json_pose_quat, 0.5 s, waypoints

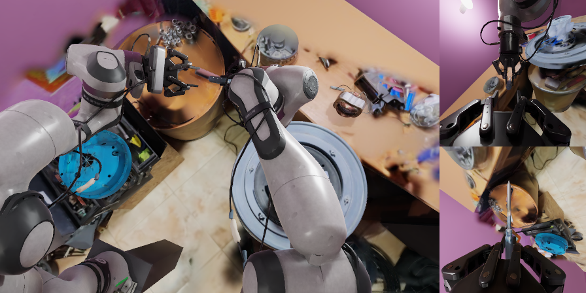R 733 128 407, 12 72 -68, -90 -21 -38, 23. L 689 204 466, 41 -71 -57, -90 -20 -39, 51. Camera 356 -89 1283, 18 16 -97, 37 -92 -9
{"right": {"position": [0.733, 0.128, 0.407], "rotation": [0.364, -0.759, 0.514, 0.166], "gripper": 0.023}, "left": {"position": [0.689, 0.204, 0.466], "rotation": [0.127, 0.637, -0.618, 0.443], "gripper": 0.051}}

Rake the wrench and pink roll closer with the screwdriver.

{"right": {"position": [0.733, 0.127, 0.408], "rotation": [0.364, -0.759, 0.513, 0.167], "gripper": 0.000}, "left": {"position": [0.712, 0.163, 0.435], "rotation": [0.129, 0.636, -0.617, 0.444], "gripper": 0.042}}
